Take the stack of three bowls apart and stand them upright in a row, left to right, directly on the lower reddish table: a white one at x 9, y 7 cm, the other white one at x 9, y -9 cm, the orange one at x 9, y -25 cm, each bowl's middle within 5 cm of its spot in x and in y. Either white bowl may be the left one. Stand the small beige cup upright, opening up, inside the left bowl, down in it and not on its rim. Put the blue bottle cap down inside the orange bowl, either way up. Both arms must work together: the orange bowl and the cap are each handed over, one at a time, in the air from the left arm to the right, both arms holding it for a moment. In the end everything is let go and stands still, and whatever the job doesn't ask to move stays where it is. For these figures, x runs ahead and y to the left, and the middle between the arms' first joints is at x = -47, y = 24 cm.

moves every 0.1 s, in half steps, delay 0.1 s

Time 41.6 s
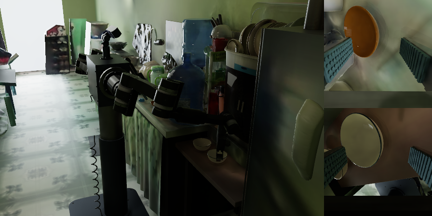C520 R580703625505586550490550414083 L472687832553579469432562540065

L512520492501500498489
L508516492500500500490
L507514494500500500486
L511516494501500498487
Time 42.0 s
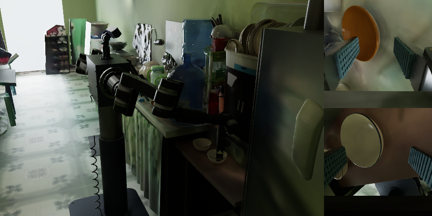C520 R580703625505586550490550414083 L474690830553578468433562540049

L509514493498500499489
L508514492498500499488
L509514495500500500489
L507514494500500500490
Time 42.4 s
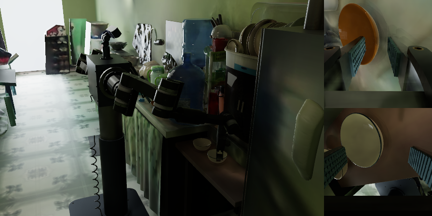C520 R580703625505586550490550414083 L476693829554578468433563540026

L507510494
L503504497500500500481
L501502498500500500480
L500500500500500500488
